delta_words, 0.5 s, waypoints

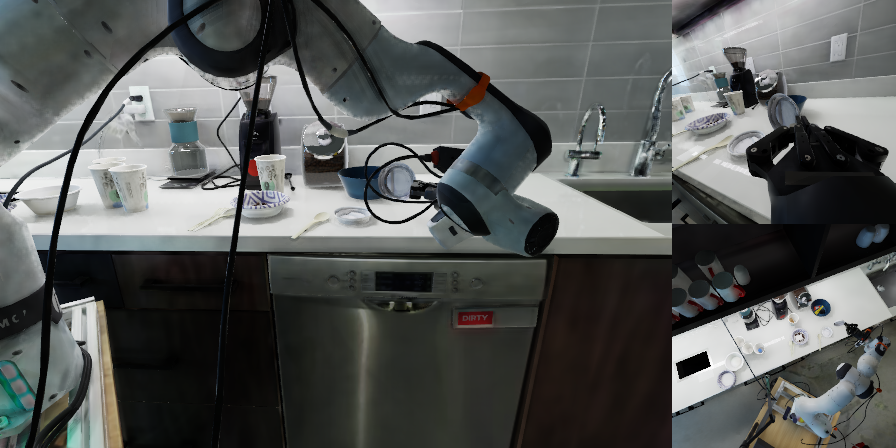R 182 212 816, -31 2 95, 94 13 31, 7. Camera 297, -1 34 94, 100 3 0

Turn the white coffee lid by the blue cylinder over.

R right 16 up 1 near 4 tipaway 9 ccw 1 tipright 21 close 1
